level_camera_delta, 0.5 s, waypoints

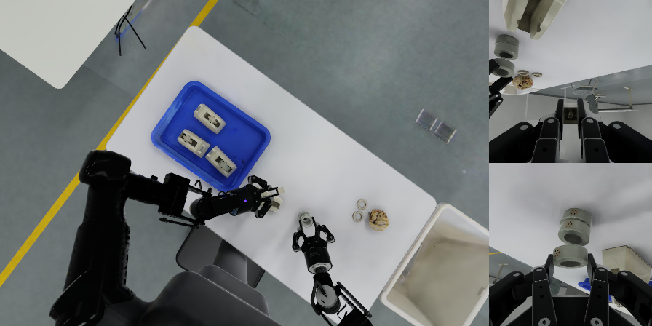R 220 930 -175, -6 72 69, -93 22 -31, 44. L 96 856 -63, 81 57 16, -19 0 98, 17. Camera 1003, 0 100 3, 100 0 0

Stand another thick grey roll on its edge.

R503494503506413415456 L500500500500500500494
